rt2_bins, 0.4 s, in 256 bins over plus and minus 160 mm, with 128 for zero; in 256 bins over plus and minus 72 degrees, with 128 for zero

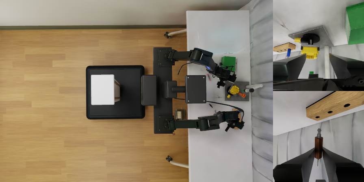R 524 -253 118, 75 -42 -51, 53 85 8, 16. L 443 79 112, 67 -31 -68, 41 91 -1, 56. Camera -266 -50 1983, 2 2 -100, 100 1 2

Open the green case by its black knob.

0 136 124 125 115 116 133 254 100 166 128 132 136 143 90
